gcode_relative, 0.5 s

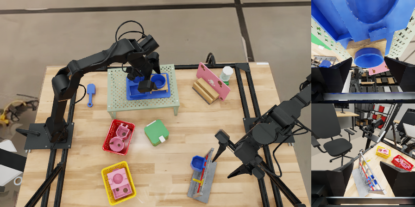R -195 -205 268, -53 67 -51, 73 67 12, 64. L 200 1 179, -9 -49 -87, 98 -19 0, 79. Camera -308 7 1020, 43 0 -90, -2 -100 -2

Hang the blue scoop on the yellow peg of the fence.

T1 G91 G1 X0.0 Y0.0 Z0.0 A0.0 B0.0 C0.0 S65.1
T2 G91 G1 X2.0 Y11.0 Z34.0 A0.0 B0.0 C0.0 S79.8
